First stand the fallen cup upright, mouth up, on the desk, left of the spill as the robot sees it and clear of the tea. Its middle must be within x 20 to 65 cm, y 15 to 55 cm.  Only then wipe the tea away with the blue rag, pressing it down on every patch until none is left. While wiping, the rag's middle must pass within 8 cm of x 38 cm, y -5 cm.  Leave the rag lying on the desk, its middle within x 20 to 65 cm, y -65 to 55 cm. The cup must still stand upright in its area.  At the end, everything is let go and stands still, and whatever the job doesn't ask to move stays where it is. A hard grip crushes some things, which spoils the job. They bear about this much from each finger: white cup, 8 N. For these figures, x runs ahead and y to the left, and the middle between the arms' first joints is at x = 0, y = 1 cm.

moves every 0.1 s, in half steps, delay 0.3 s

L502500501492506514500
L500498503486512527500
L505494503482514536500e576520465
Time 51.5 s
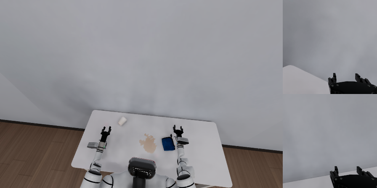C550 R595799395510510599597520489059e574746287 L425789387515493599589457483059e429747286

L507492505481514538500
L498490506484512537500
L487490505483508535500
L484490509483508535500
L492490511484512537500
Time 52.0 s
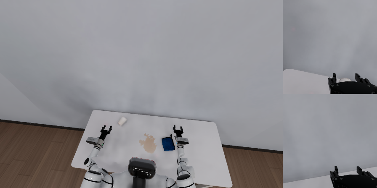C550 R595799395510510599597520489059e574746287 L427787389528512595594478475059e438750280

L494490515484512537500
L500492517485512536500
L508500520485512536500e464494499
L514506522485512536500e462494502
L507518517486508537500
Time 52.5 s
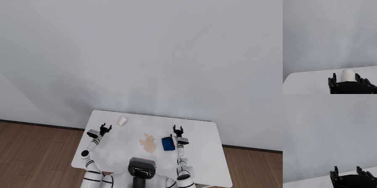C550 R595799395510510599597520489059e574746287 L427786392530536588595501467059e435751277

L513526519486508537500
L540536520486512534500
L547544520484512533500e498494528
L549548517485510529500e496492527
L529540515489508529500
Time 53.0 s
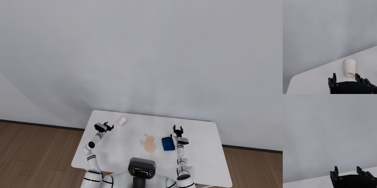C550 R595799395510510599597520489059e574746287 L433792396524556579587524457059e431749281

L521532512491504523500
L523518509495504511500
L523516506496504509500e484492513
L515518506495504511500e478492514
L503516507496504512500
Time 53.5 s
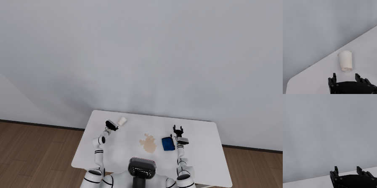C550 R595799395510510599597520489059e574746287 L441802399516568571579535449059e433748287

L503512507498502510500
L514510505497502508500
L515510503497502505500e482490515
L513512502497502505500e477490516
L497508508499502509500
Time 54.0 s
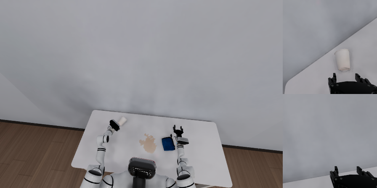C550 R595799395510510599597520489059e574746287 L444806400511572568575539446059e432747290

L497504508498502506500
L505500503
hold
hold
hold
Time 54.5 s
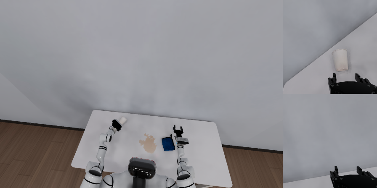C550 R595799395510510599597520489059e574746287 L446808400510574566573540444059e431745293

hold
L504518515500496497500
L507538529496492495500
L509542533496494495500
L512536535
L505526531
L504518525e499476536
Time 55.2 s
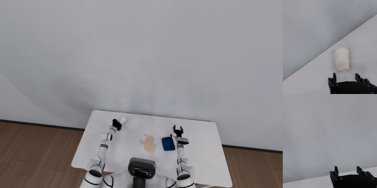C550 R595799395510510599597520489059e574746287 L447814404509575565576537446059e432743298

L503512519e497480529
L496508517
L498506513
L504506512
L502506511
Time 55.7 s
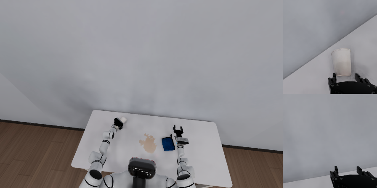C550 R595799395510510599597520489059e574746287 L448820409510575565576537446059e434738306

L502506511
L502506511
L502504511
L503502510
L501500508
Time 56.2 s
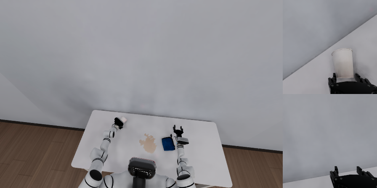C550 R595799395510510599597520489059e574746287 L448822411510575565575537446059e436735310

L501500506
hold
L500498503500500500495
L499498502500500500495
L499498502500500500495
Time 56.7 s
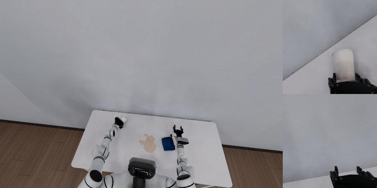C550 R595799395510510599597520489059e574746287 L449823413510575565576537446059e438732313

hold
hold
hold
L501494498
L501486498
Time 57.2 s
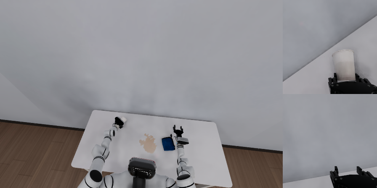C550 R595799395510510599597520489059e574746287 L449822413510575565575537446055e437733313

L498472499
L496462499
L496474499
L496492499
L498504496
hold
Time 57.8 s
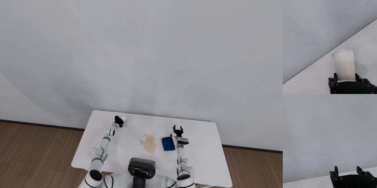C550 R595799395510510599597520489059e574747286 L449816414510575565576537446055e434735310

hold
R496500495496498499500 L495502487494500505500
R494500488491498499500 L491502474487500508500
R496500478488498499500 L490498459478502514500
R497504476488498499500 L485496448471502517500
R498500479490498498500 L485484445471504521500
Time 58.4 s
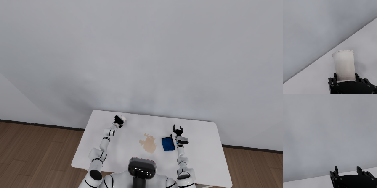C550 R594798395508512599598519490059e575748281 L448816410508578562575537444055e434735310

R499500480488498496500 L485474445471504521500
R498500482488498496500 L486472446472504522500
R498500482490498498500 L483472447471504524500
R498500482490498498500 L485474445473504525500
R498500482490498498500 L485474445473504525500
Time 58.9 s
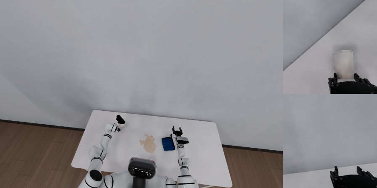C550 R591798390506522597598516491059e577750267 L443814395493592538567532434053e434732313

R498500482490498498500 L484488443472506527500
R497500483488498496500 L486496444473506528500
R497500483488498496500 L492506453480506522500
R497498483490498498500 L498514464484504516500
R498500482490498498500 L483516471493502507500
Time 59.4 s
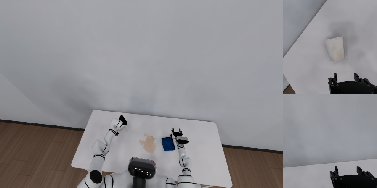C550 R589799387504532595599514491059e581749261 L438810380472595515558529424053e439726318

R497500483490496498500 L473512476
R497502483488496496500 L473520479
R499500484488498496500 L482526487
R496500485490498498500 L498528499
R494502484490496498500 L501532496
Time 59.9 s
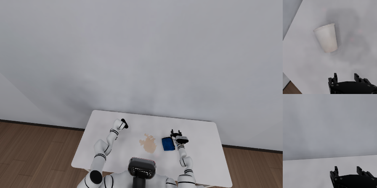C550 R587799383501541591599511493059e586746257 L433814373466594509555527421053e442727318

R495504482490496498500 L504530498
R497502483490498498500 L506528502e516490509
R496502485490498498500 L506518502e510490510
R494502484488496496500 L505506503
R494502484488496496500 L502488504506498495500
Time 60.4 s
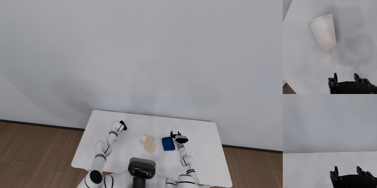C550 R585800379500549587599509495059e592743257 L432821372466594509554528421053e441728317

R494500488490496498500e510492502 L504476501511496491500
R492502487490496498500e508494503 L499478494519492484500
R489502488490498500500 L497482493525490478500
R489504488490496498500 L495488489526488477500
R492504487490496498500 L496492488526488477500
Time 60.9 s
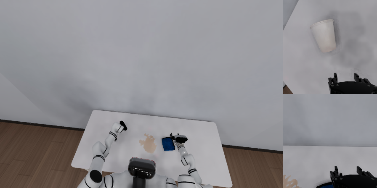C550 R584801375499558581600506497059e596740257 L435818373473595516559530425053e435732312

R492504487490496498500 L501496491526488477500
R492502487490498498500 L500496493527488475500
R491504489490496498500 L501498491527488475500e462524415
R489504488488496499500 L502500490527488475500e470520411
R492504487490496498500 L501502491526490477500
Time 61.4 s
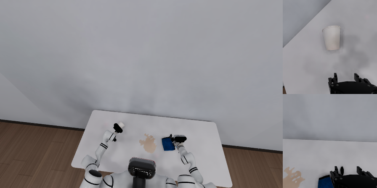C550 R582803371498566575600504499059e600737259 L436815372490592538572533438053e422741293

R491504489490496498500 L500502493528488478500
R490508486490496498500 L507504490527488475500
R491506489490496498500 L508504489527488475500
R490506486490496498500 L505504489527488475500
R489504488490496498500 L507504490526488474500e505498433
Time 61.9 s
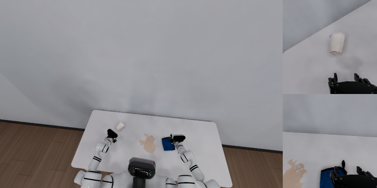C550 R580805367497573568600503501059e602735262 L437815372504580559584530454053e417746273

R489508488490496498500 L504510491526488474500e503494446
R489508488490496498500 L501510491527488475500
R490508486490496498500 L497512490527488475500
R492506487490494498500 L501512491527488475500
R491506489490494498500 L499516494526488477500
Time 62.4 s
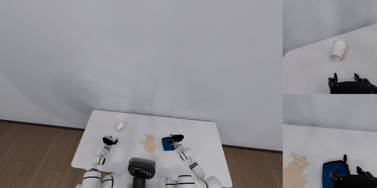C550 R577807363496580560600502503059e604733266 L439816370514561578593519468053e419746258

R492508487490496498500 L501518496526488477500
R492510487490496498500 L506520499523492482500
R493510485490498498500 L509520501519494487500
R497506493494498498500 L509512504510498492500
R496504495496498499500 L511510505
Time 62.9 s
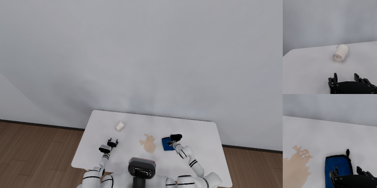C550 R575809359495585552600501507059e605731270 L439820368516539591598506481053e420747258

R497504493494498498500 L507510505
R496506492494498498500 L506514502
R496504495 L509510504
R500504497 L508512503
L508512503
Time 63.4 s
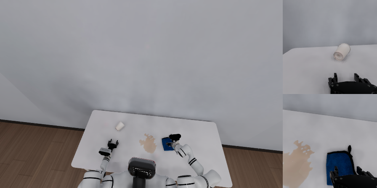C550 R574811357496588548600500509059e605731273 L439824368516535592598503482053e424749266

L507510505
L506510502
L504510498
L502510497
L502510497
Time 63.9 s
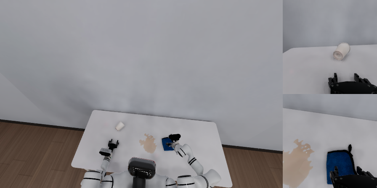C550 R574811357496588547600500509059e605731273 L440826369516533593598503482053e427750270

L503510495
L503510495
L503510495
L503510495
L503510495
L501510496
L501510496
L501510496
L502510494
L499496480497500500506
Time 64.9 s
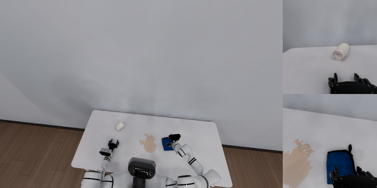C550 R574811357496588547600500509059e605731273 L440826369516533593598503482053e427750269

L497484466497500500506
L488452462
L485424470
L488444482495512507500
L490478493486524512500
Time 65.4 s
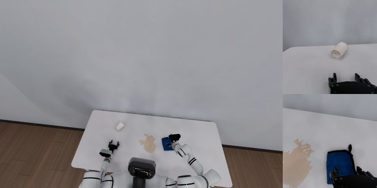C550 R574811357496588547600500509059e605731273 L441823365517536592598503481058e422748263

L491484509486530517500
L497474518490530518500
L498470523490530518500
L500466524490528518500
L498460530492526519500
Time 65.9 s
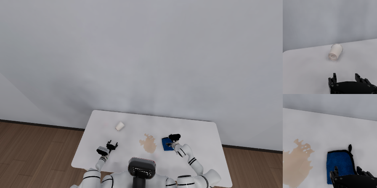C550 R574811357496588547600500509059e605731273 L440816362529547584593508463058e407739257

L501460533490524518500
L502460536490522518500
L504458539492520519500
L506460541492516519500
L507460542492512519500
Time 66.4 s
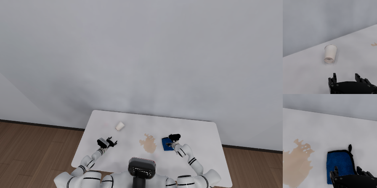C550 R574811357496588547600500509059e605731273 L440810367537562570581515444058e393726272

L507464542492508519500
L509470543491506516500
L512478542491504516500
L512480545491500516500e524480560
L512486542490498515500e529492557
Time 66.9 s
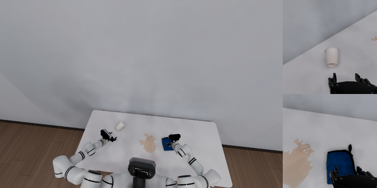C550 R574811357496588547600500509059e605731273 L440805375531574559573521435058e389713290

L516496536486494512500
L516496523493496507500
L520494521495498507500
L511502520493496507500
L517498524493496507500
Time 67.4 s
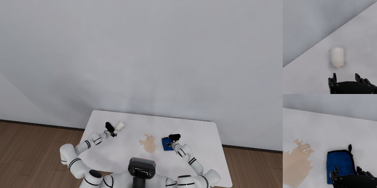C550 R574811357496588547600500509059e605731273 L440804383518583553572525435058e395709304

L516498516
L517498514496498502500
L511502512495494504500
L515500518494494505500
L516502516492496504500
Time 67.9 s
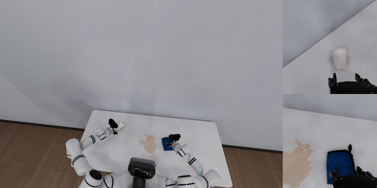C550 R574811357496588547600500509059e605731273 L440805386510587547573526437058e401708311

L515498513
L514496508
L510498502
L509498501
L509498501
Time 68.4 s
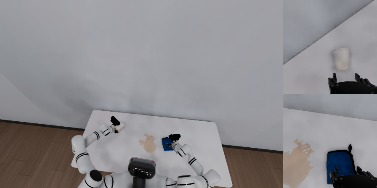C550 R574811357496588547600500509059e605731273 L441806389505590544575526439058e406708316

L508498503
L506498502
L504498501
hold
hold
hold
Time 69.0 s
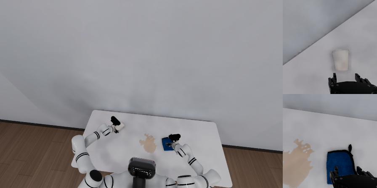C550 R574811357496588547600500509059e605731273 L442805389505590544574526438058e408709316

hold
L503524510
L506548519500498500500
L507558517
L510552517
L507540515
L508530510
L506522509
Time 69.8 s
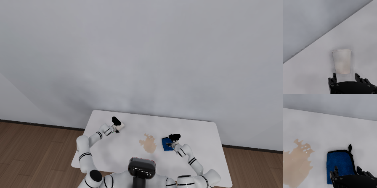C550 R574811357496588547600500509059e605731273 L442814394505590544575526439058e413713318

L503518507
L504514505
L504512505
L505510506
L503510507
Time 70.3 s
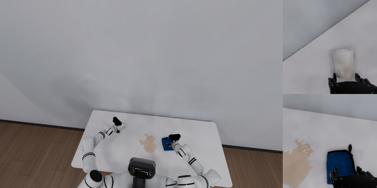C550 R574811357496588547600500509059e605731273 L443820396505590544575526439058e419717319

L504510505
L504510505
L504508505
L502506504
L502504501
